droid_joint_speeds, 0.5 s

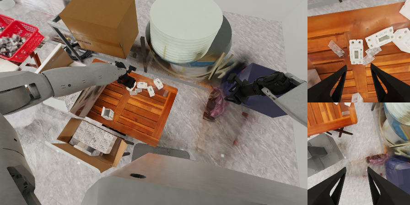R joints -21 -67 42 111 -22 -51 43, 481 -280 273, 16 31 -94, 88 -47 0, 55. L joints 55 56 -92 -86 95 48 -21, 543 311 105, 12 -5 -99, -34 -94 1, 59. Torso joints -337. Base. Head 9 69. Camera 150 70 873, 35 6 -93, 16 -99 0

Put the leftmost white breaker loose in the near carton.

[0.00, 0.00, 0.00, 0.00, 0.00, 0.00, 0.00, 0.38, -0.01, -0.08, -0.01, 0.15, -0.07, -0.06, 0.10, 0.33, 0.000, 0.000, 0.000, 0.000, 0.00, 0.00]
